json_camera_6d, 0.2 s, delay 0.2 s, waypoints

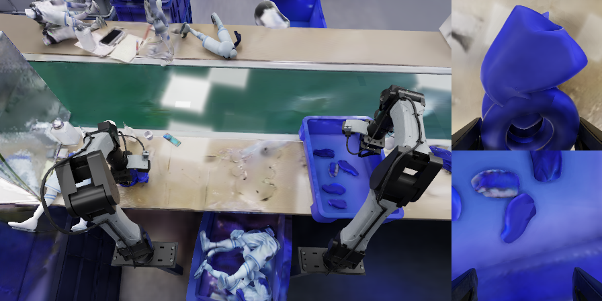R 490 -14 901, -2 51 86, 32 -81 49, 70. L -371 93 952, -2 52 85, 18 84 -51, 67. Camera 922, 1 -50 -87
{"right": {"position": [0.490, -0.014, 0.901], "rotation": [-0.948, -0.284, 0.145, 0.318, -0.811, 0.492], "gripper": 0.070}, "left": {"position": [-0.371, 0.093, 0.952], "rotation": [0.983, -0.146, 0.109, 0.181, 0.840, -0.511], "gripper": 0.067}}

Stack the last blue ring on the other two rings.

{"right": {"position": [0.490, -0.015, 0.900], "rotation": [-0.949, -0.281, 0.145, 0.316, -0.813, 0.489], "gripper": 0.070}, "left": {"position": [-0.371, 0.093, 0.952], "rotation": [0.983, -0.144, 0.114, 0.182, 0.841, -0.509], "gripper": 0.098}}
